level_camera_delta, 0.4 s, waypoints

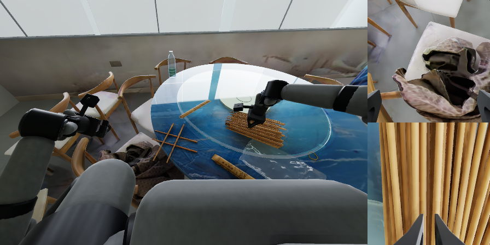R 346 472 437, 0 100 -1, 41 1 91, 10. L -361 386 357, -4 76 65, 96 21 -18, 89. Base. Camera 549, 0 72 70, 100 0 0

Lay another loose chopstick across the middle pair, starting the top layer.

R505501508501501499499 L500500500 B500500500
